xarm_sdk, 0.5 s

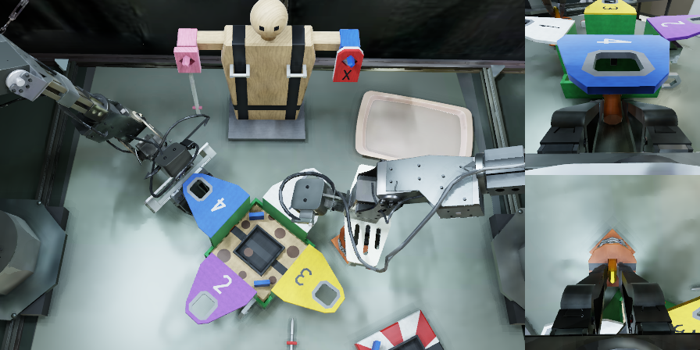R 38 -129 74, 0 1 -100, -98 20 0, 9. L 85 108 21, -62 -70 -36, -75 66 2, 21. Camera -176 27 808, 40 0 -92, 2 -100 0
right.set_servo_cartesian([37.9, -129.5, 73.9, 179.9, 0.6, -101.5])
right.set_gripper_position(120)
left.set_servo_cartesian([84.8, 108.0, 20.7, 177.6, -69.2, -128.8])
left.set_gripper_position(275)

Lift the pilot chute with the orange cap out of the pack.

right.set_servo_cartesian([38.9, -134.3, 65.1, 180.0, -0.3, -101.7])
right.set_gripper_position(0)
left.set_servo_cartesian([84.9, 108.0, 20.8, 177.5, -69.2, -128.7])
left.set_gripper_position(0)
